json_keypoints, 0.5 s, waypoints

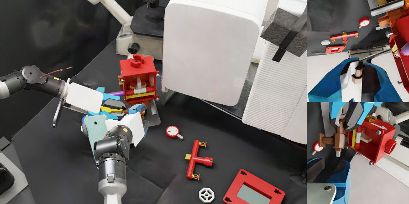R 335 -102 253, 74 33 -58, 36 54 76, 32. L 350 -21 191, 47 -72 -51, 88 40 23, 11. Camera -191 -482 1119, 53 34 -78, 54 -84 0
{"right": {"points": [245.7, -141.3, 323.1, 325.6, -116.5, 233.2, 344.4, -88.1, 272.9]}, "left": {"points": [293.7, 65.6, 251.4, 363.5, -15.0, 194.3, 335.9, -27.7, 187.0]}}

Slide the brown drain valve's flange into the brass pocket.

{"right": {"points": [274.0, -121.1, 292.8, 360.8, -102.1, 207.9, 378.9, -74.1, 249.3]}, "left": {"points": [293.6, 65.6, 251.5, 358.5, -17.3, 193.2, 340.8, -25.4, 188.4]}}
